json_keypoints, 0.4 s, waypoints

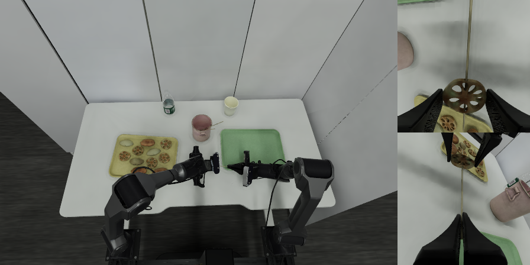R 292 -134 68, 30 87 -39, 80 -2 59, 1. L 296 20 74, 38 2 -93, -93 0 -38, 56. Camera -96 30 1034, 50 -2 -86, -2 -100 2
{"right": {"points": [255.8, -238.3, 114.8, 283.8, -133.6, 62.1, 300.7, -134.0, 74.6]}, "left": {"points": [250.4, 17.5, 185.5, 260.8, 19.6, 60.1, 330.8, 19.5, 88.8]}}

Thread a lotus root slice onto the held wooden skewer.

{"right": {"points": [255.6, -237.9, 115.4, 284.6, -134.0, 62.1, 300.7, -134.3, 74.0]}, "left": {"points": [249.8, 16.4, 186.2, 263.4, 17.0, 61.4, 330.9, 16.3, 90.4]}}
